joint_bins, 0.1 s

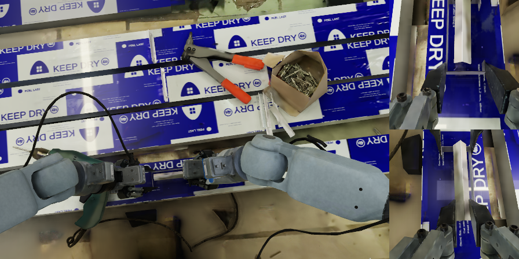R joints -16 55 -68 94 17 -21 -27, 285 54 125, -5 55 -83, 97 24 9, 15. L joints 53 -29 33 -99 -19 7 23, 264 133 108, 16 -61 -77, -97 -25 0, 40. Camera 136 12 1331, 21 3 -98, 12 -99 0

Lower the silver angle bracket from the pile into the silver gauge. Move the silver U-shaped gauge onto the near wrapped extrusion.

128 128 128 128 128 128 128 0 128 128 128 128 128 128 128 0
